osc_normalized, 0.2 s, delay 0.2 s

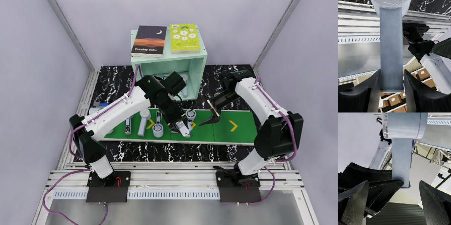R 219 -101 247, -24 75 -61, -71 -57 -42, 69. L 160 -41 249, -9 -45 -89, 40 -83 38, 30. Camera -117 8 853, 51 1 -86, 1 -100 -1

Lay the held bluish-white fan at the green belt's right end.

[0.005, -0.002, 0.004, -0.005, 0.003, 0.000, -0.58, 0.002, 0.001, 0.000, 0.002, -0.003, 0.003, 1.00]
